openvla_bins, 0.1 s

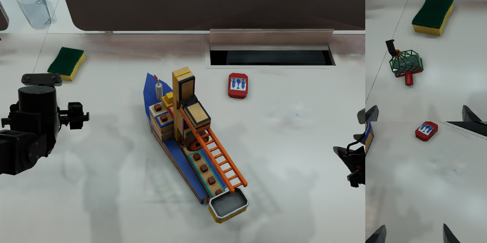R 307 44 617, -38 -17 91, 86 -42 28, 51. L -302 -26 772, -25 -31 92, 97 -5 24, 73. Camera 719, 0 -57 -82

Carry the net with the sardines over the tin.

128 128 128 128 128 128 149 123 125 134 124 131 121 213
